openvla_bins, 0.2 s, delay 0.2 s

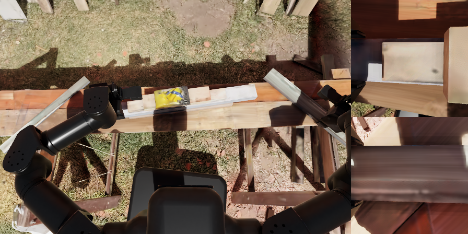R 683 9 1041, -2 25 97, 70 -69 19, 68. L -257 -35 999, 0 25 97, 14 96 -25, 63. Camera 1015, 0 -26 -97

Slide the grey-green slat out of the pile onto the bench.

128 128 123 128 128 128 255 128 126 121 128 128 128 255
